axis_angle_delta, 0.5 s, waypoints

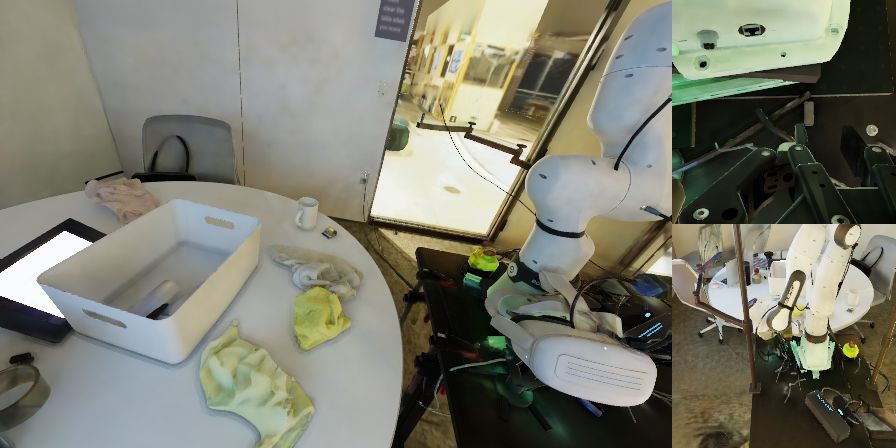R -124 148 176, -2 -45 -89, -100 -3 3, 32. Camera 454 548 594, 5 -85 -53, -98 -15 14

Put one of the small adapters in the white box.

position: -0.4 -1.8 -6.8; rotation: -0.90 -0.42 -0.07 4.2; gripper: 3.1
